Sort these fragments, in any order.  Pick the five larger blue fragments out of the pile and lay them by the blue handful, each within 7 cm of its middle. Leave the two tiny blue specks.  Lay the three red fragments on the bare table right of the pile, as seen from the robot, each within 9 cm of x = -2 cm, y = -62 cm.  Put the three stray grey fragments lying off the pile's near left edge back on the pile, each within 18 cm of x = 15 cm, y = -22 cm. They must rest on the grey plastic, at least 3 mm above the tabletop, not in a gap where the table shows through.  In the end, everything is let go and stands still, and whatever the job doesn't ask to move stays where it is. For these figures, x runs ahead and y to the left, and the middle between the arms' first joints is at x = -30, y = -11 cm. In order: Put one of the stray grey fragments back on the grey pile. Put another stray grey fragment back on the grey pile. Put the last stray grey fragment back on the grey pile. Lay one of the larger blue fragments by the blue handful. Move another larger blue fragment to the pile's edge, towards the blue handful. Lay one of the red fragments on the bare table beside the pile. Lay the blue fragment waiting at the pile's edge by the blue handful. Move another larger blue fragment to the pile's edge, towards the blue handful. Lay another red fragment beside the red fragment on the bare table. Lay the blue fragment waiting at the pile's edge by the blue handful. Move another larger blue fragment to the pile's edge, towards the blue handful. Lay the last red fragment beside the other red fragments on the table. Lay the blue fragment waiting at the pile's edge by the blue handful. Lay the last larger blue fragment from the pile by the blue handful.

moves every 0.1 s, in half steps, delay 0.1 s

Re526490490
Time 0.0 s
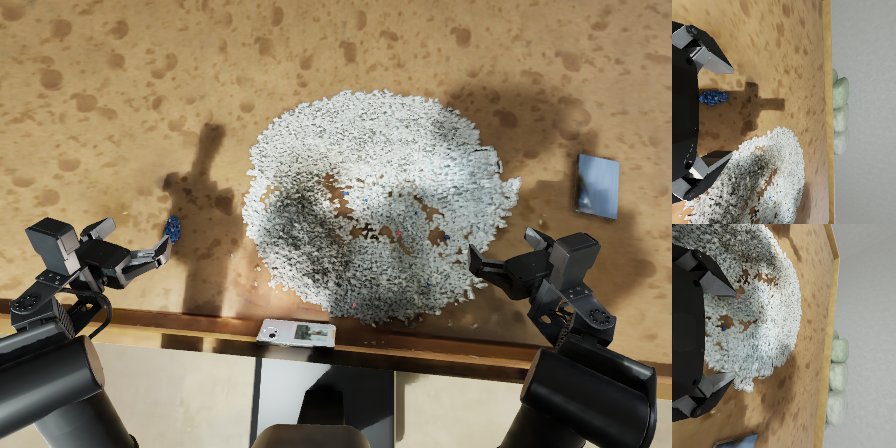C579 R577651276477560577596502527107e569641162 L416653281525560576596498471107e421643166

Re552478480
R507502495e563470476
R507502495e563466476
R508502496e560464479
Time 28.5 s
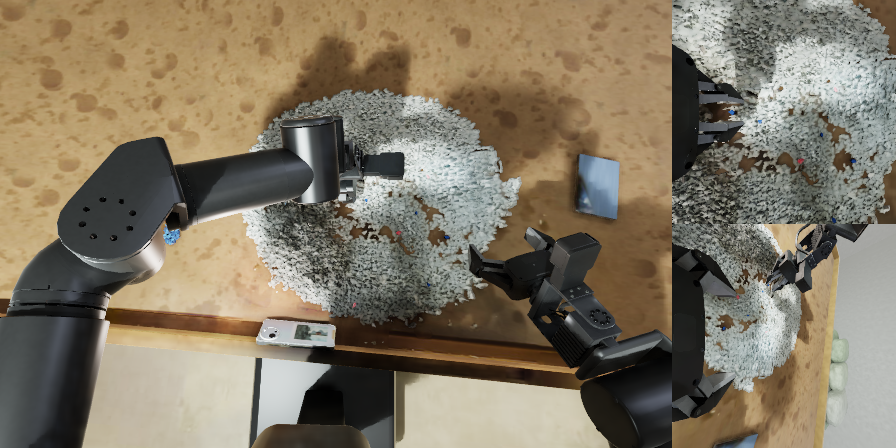C579 R577651276477560577596502527107e602617153 L513687306522598500496501400029e445590262

hold
hold
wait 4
L497504500500500500491
L496508499500500500491
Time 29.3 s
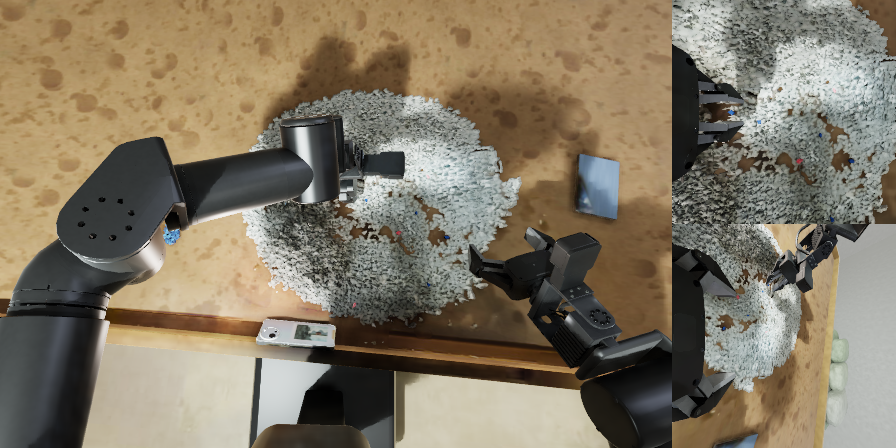C579 R577651276477560577596502527107e602617153 L513687306522597500497501400028e445590262

L494510501500500500494
L496510502
L494510501
L496510499e495520496
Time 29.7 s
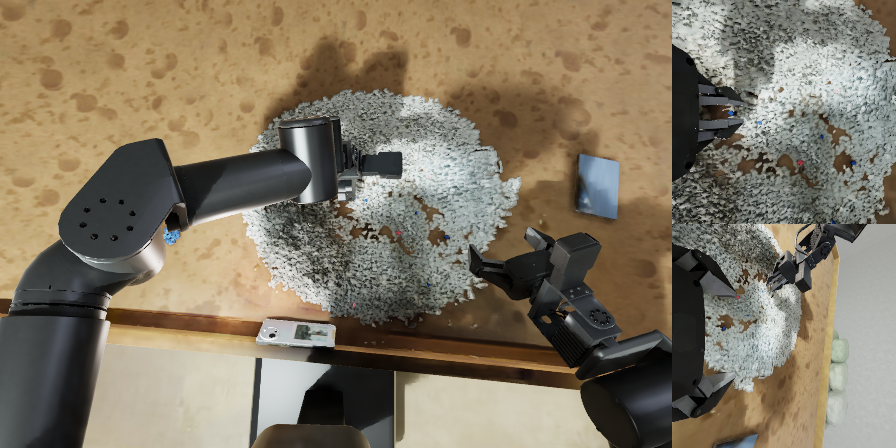C579 R577651276477560577596502527107e602617153 L513688306523597500497501400021e444591262

L494510498e494522495
L501510493
L501508496
L498506499
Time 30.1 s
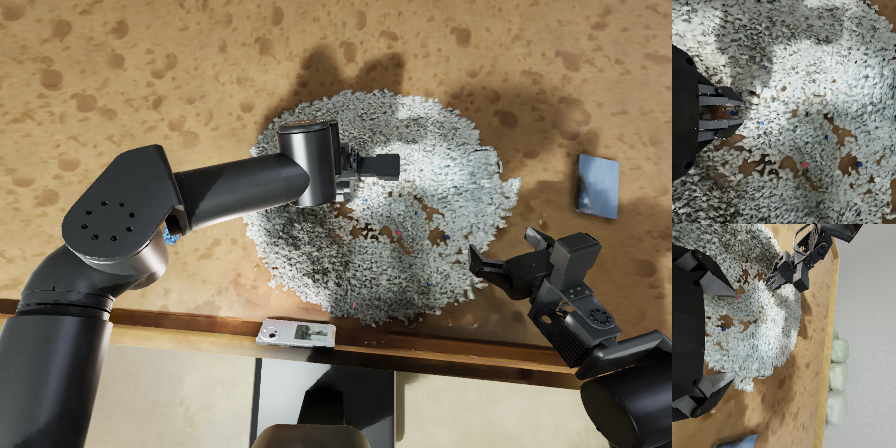C579 R577651276477560577596502527107e602617153 L512690306522597501497501400021e444594261

L500500500
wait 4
L500502500
hold
hold
hold
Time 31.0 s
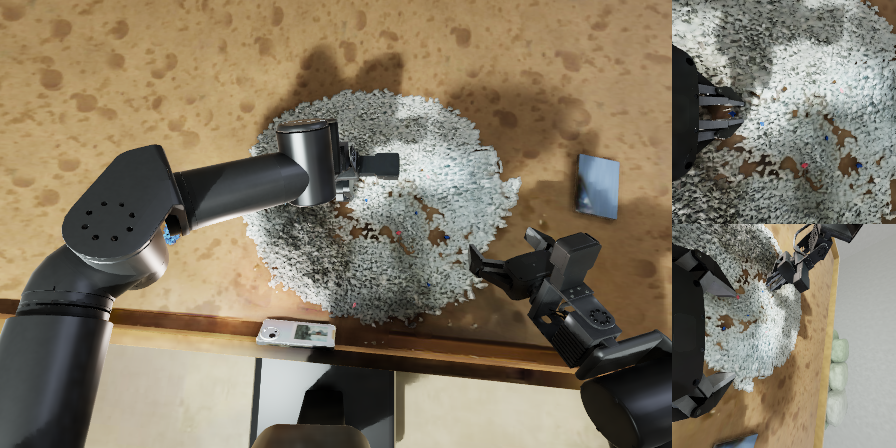C579 R577651276477560577596502527107e602617153 L512690307523597501497501400021e443594261

hold
L501502498504498501500
L501504498508498499500
L500504497504500498479
L498504496500500500479
L497500498500500500489
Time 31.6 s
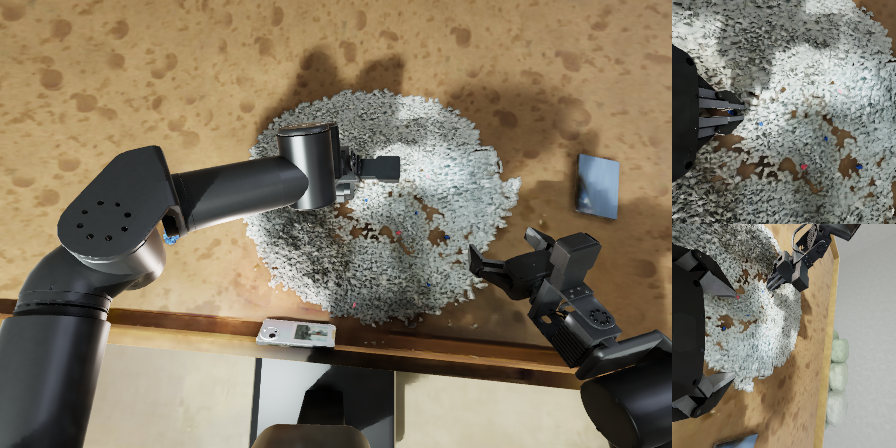C579 R577651276477560577596502527107e602617153 L512690307523597504497505400010e442594261

L496500499500498500493
L496500499500498500493
L497500500499500502493
hold
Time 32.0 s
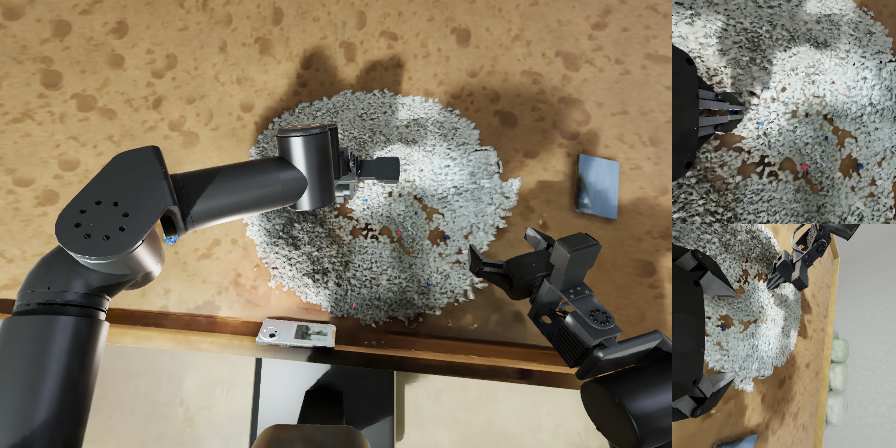C579 R577651276477560577596502527107e602617153 L512690306523597504497505400008e442594261

hold
hold
hold
R500516500493500497460 L496484499500492500493
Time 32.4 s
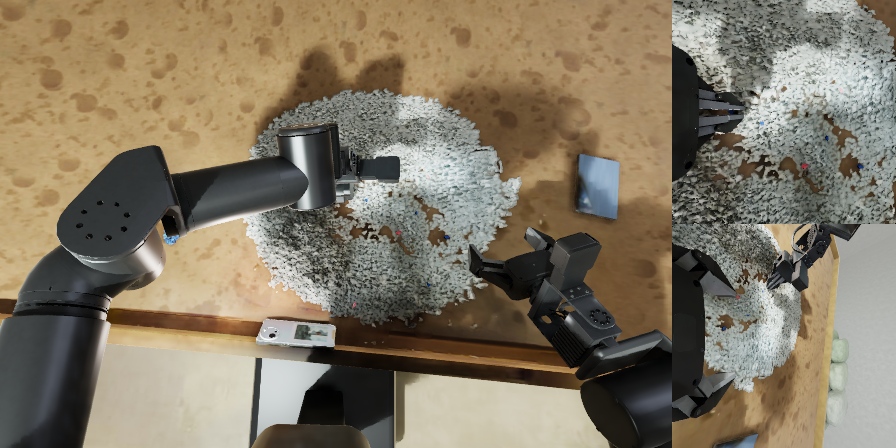C579 R577651276477560577596502527107e603617154 L512690306523597504497504400008e442594262

R500532500485500496460 L490468500500486500493
R492554514473500492460 L458460498498476499493
R486572524462502487460 L424462493497468500493
R460554560456500485464 L392472491497460500493
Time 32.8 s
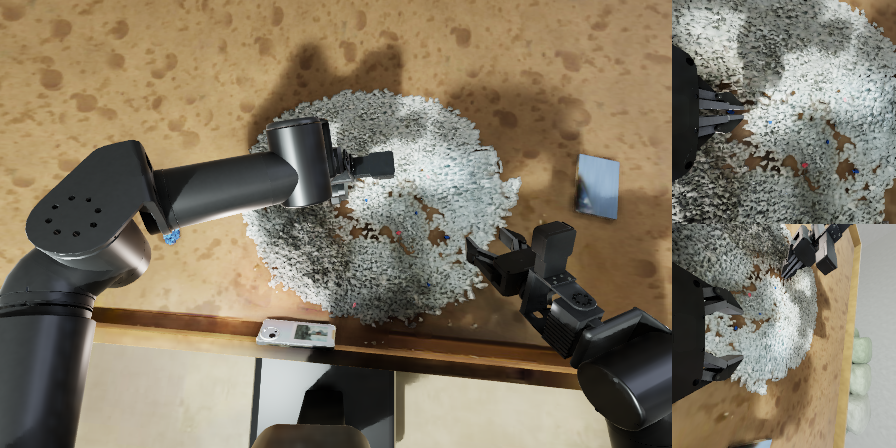C579 R576662275482574565597502525059e605619164 L505685305521598506511503401008e435593262

R441532593453498485478 L383480486497456500493e393534474
R444534583456496488492e474508718 L375492480494454501493e395544462
R460556553454496484500e485476675 L380498474493452499493
R488560516461498484500e497468610 L375498480494452501493
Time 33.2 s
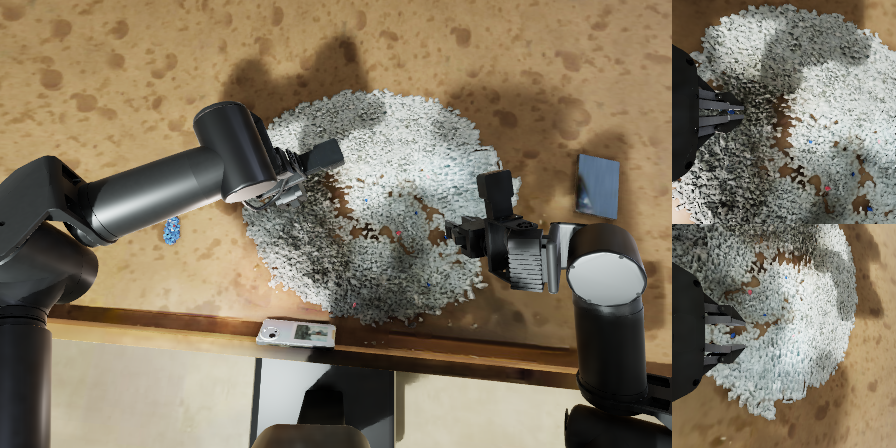C579 R568675285490593536597501523031e602626198 L481682302516598510542502409008e415597257

R502552494470498489500 L376498483496452499493
R509536489481500492500 L373502480494452501493
R503524493488500496500e513476523 L371504479496454502495e416496445
R498512496493500499500e520472513 L371506479496454502500e416482445
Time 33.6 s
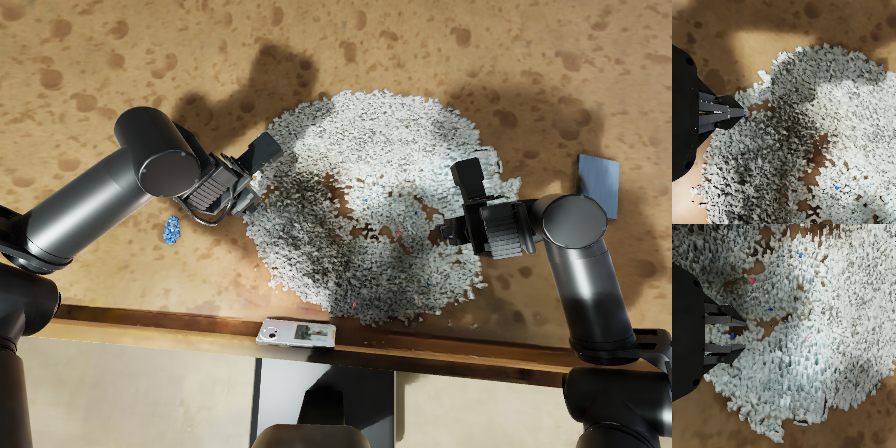C579 R568685284497598517597499524030e601622212 L456681298512599511570500428000e398603246

R506502499 L363506483496452505500
R500500500 L500500500500500500500
R500500500 L500500500500500500500
L502492494500492497500
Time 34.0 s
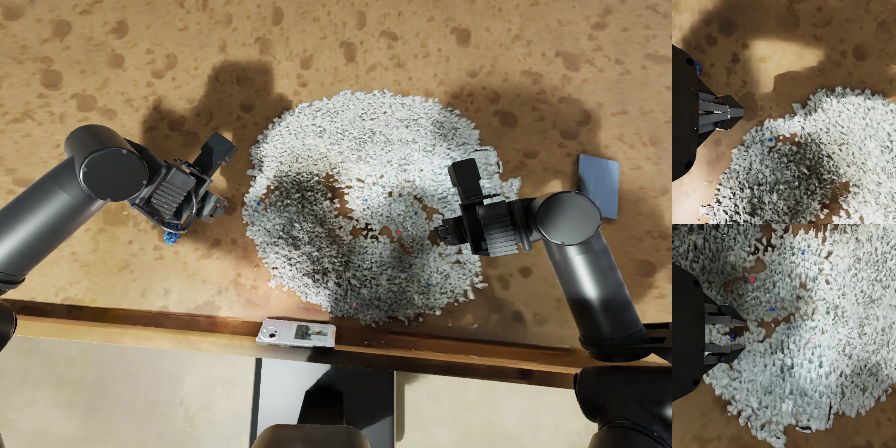C579 R568686283497599515597499524030e603619214 L441682295509599511581500442000e388601240

L464502500500490503500
hold
L502484504501500498530
L502472504500500500530
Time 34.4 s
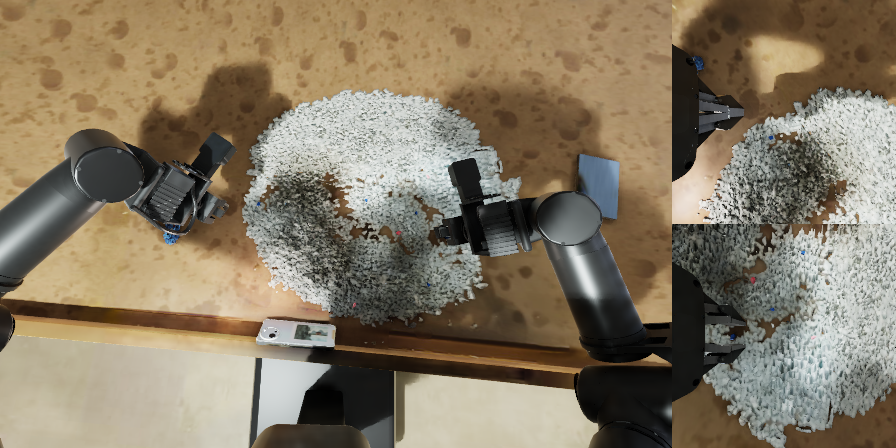C579 R568686283497599515597499524030e603619214 L440682294508599511583499445003e388601239

L517468508502500501523
L531474512503500500507
L532484511e511482519
L522492507e508478516
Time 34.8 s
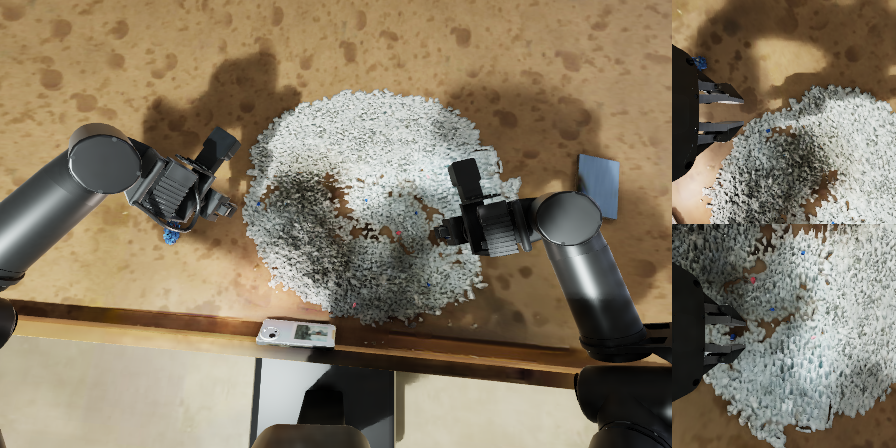C579 R568686283497599515597499524030e603619214 L444678295508599511583499445029e389600241

L508496506
L502496504
hold
hold
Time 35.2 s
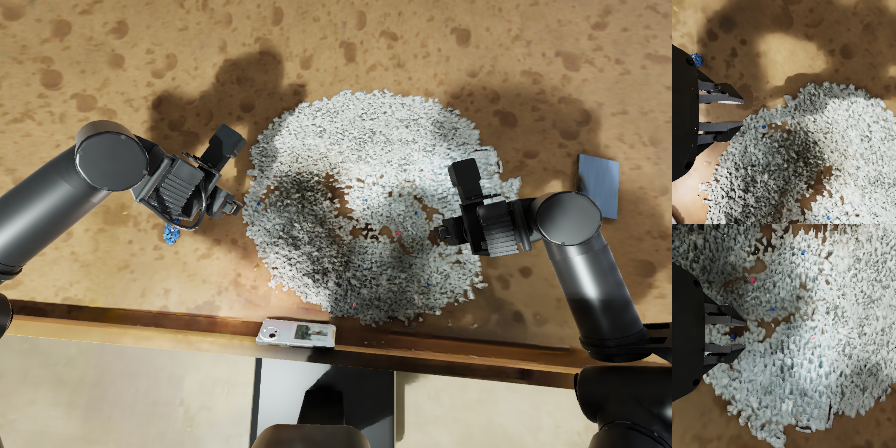C579 R568686283497599515597499524030e603619214 L446677296508599511583499445029e391598243

hold
L509492507499502502500
L520488513498504503500
L551490533496506505500
L571496546492508507500
L579514542492510507500e606478566
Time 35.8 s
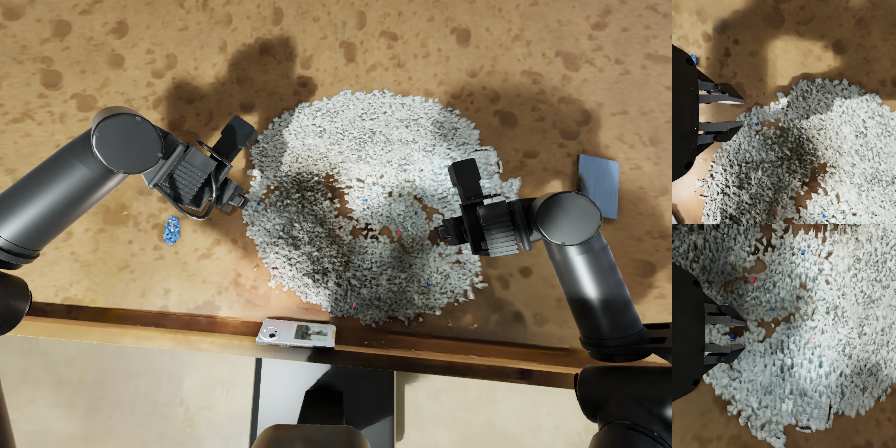C579 R568686283497599515597499524030e603619214 L451676300505600508582500442029e398597249

L572530537494510508500e607478555
L530540514494510511500
L502544488495508506500
L484540482495504503500
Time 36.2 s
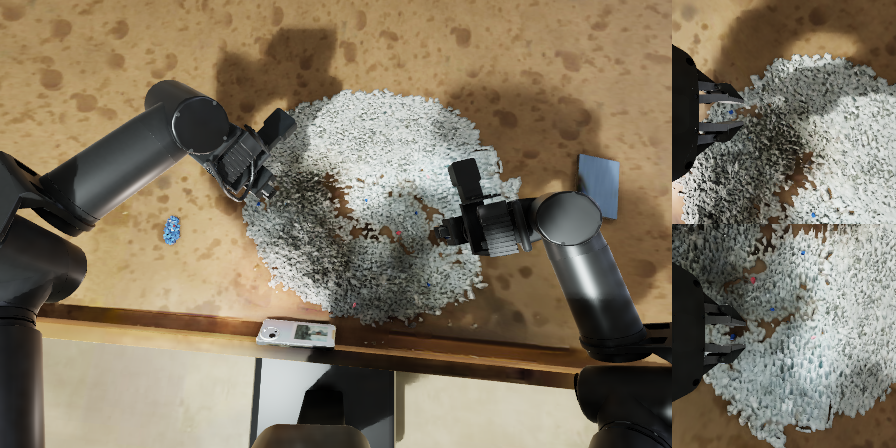C579 R568686283497599515597499524030e603619214 L462682305501600503577501437029e415595258

L488530483495504503500
L496514492e500490503
L501504496e499488504
L498498503
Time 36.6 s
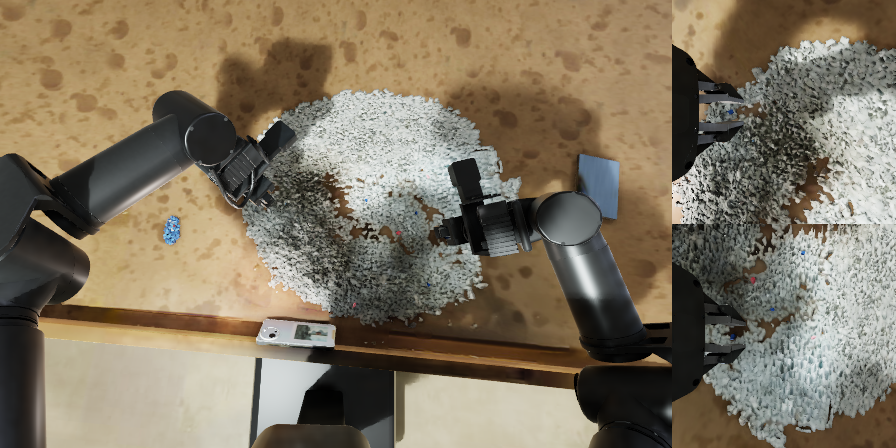C579 R568686283497599515597499524030e603619214 L460688302499600500576501435029e415595258

hold
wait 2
L500504497501500498491
L498506493501500498491
L493510492500498500494
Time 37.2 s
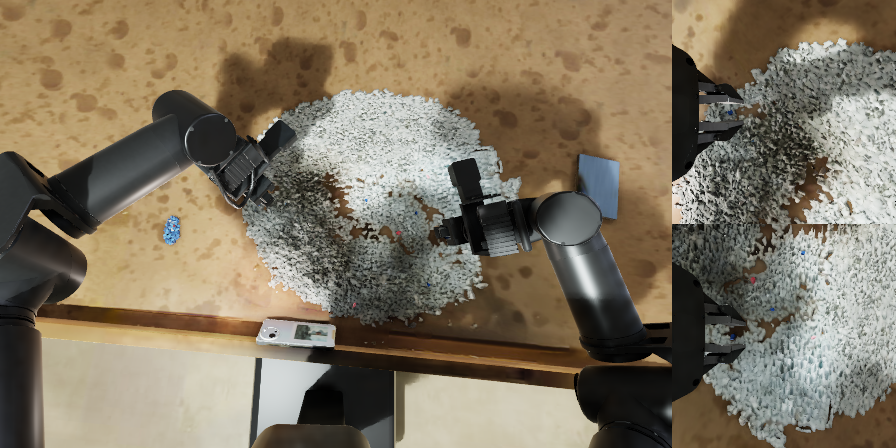C579 R568686283497599515597499524030e603619214 L460688302499600501576501435025e415595258

L496510492
L498508493e498488503
L497506495e498484503
L490504500
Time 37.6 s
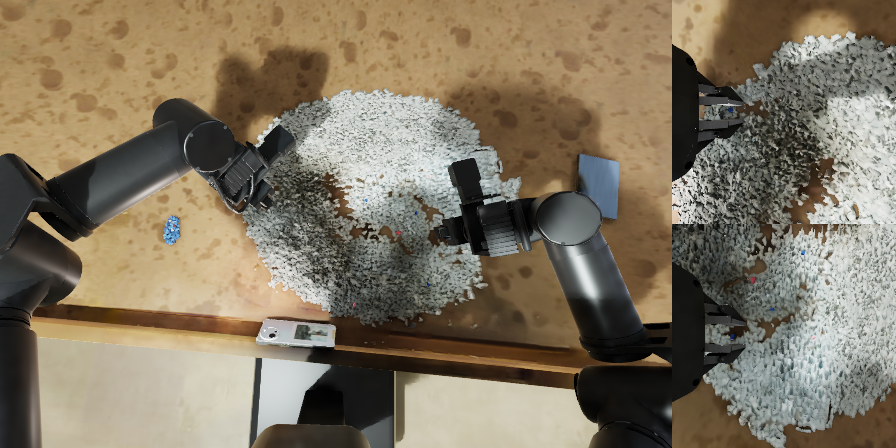C579 R568686283497599515597499524030e603619214 L460690301500600501577501436022e414595257

L494504498
L498506496
L497508495
L495508493
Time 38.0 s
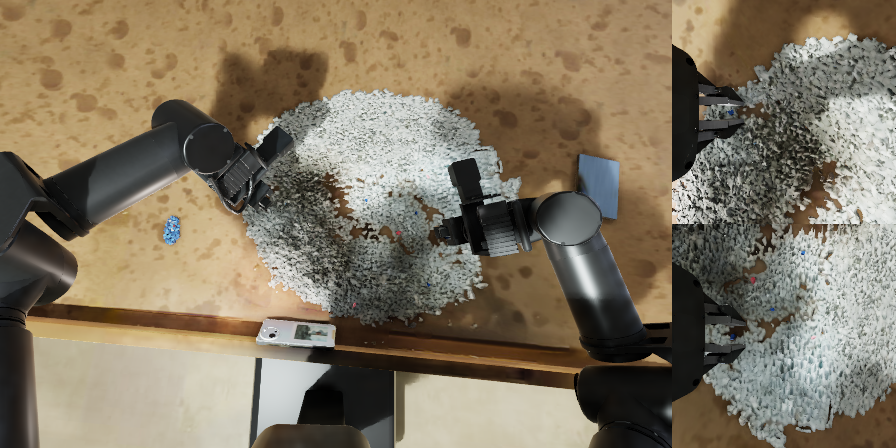C579 R568686283497599515597499524030e603619214 L459690301499600501576501436022e413594258

L500500500
hold
hold
hold
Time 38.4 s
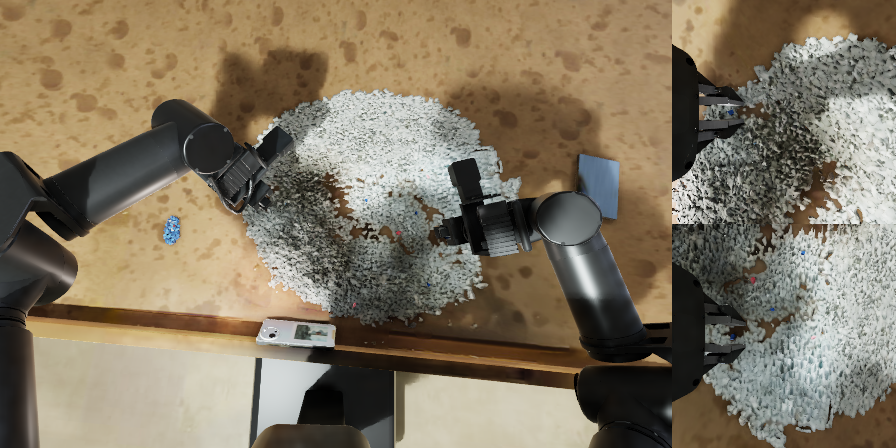C579 R568686283497599515597499524030e603619214 L459690301499600501577501436022e413594258

hold
L500502500
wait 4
L498504499498500496500
L498504499495500491500
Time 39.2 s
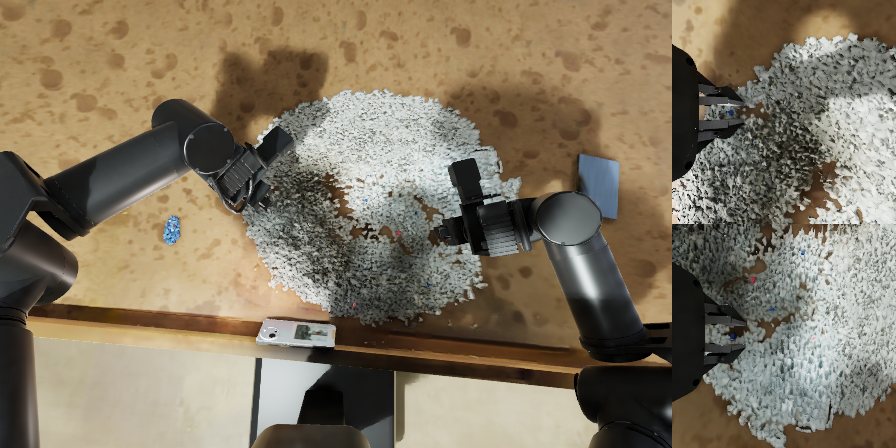C579 R568686283497599515597499524030e603619214 L459690301500600501576500436022e413594258

L498504499497500495500
hold
hold
hold
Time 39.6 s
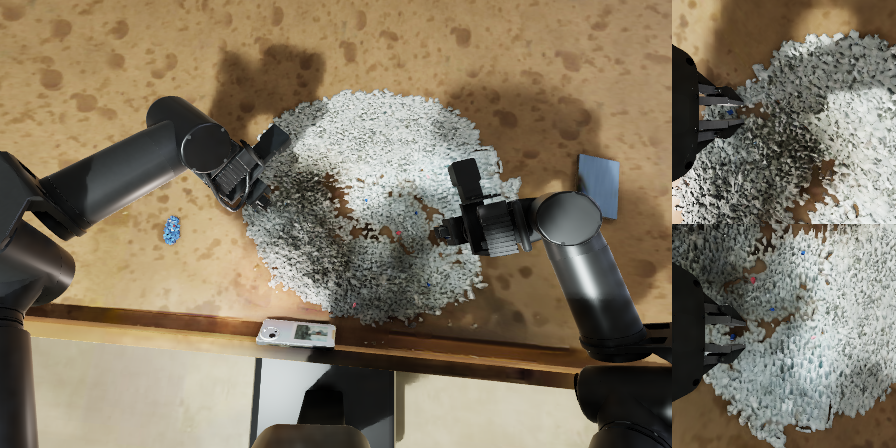C579 R568686283497599515597499524030e603619214 L459690301503600499576497435021e413594258

L498502499498500499500
L498502499495500496500
L498502499497500498479
L498502499500500500479
L501502496500500500489
